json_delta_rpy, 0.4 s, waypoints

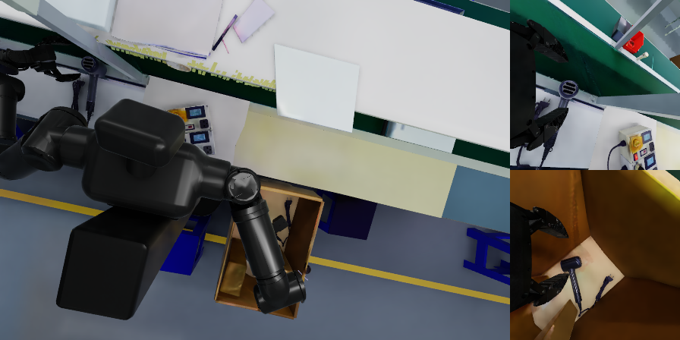R -211 -367 88, 19 2 -98, -64 -76 -14, 87. L 263 484 164, 34 -41 -85, -90 -40 -16, 105. Camera 103 -179 1401, -8 -10 -99, 24 -97 8

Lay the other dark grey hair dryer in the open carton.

{"right": {"position": {"x": -3.6, "y": -8.0, "z": 73.6}, "rotation": {"roll": -12.1, "pitch": 0.6, "yaw": 24.8}}, "left": {"position": {"x": -4.3, "y": 7.7, "z": -31.0}, "rotation": {"roll": 9.2, "pitch": 3.2, "yaw": -15.0}}}
